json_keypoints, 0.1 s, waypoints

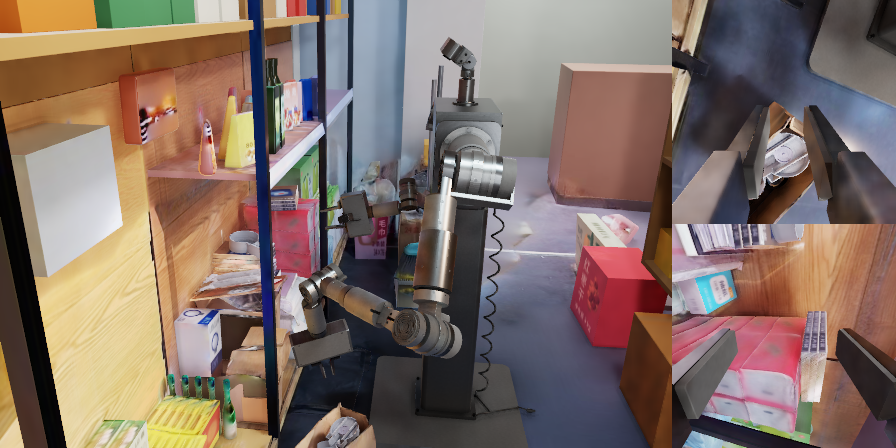R 432 -239 457, 96 -14 -25, 25 -4 97, 57. L 338 358 234, -11 -31 -95, -92 -32 21, 19. Camera 132 1705 1155, 13 -93 -34, -99 -14 0
{"right": {"points": [316.6, -221.8, 487.2, 422.0, -237.1, 419.6, 441.2, -240.0, 494.2]}, "left": {"points": [351.1, 395.4, 347.2, 320.0, 352.2, 238.0, 355.7, 364.7, 229.7]}}

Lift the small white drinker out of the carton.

{"right": {"points": [316.9, -220.5, 487.1, 421.6, -236.7, 419.1, 441.3, -239.4, 492.9]}, "left": {"points": [343.9, 487.4, 328.0, 309.2, 448.2, 218.2, 345.2, 460.4, 209.5]}}
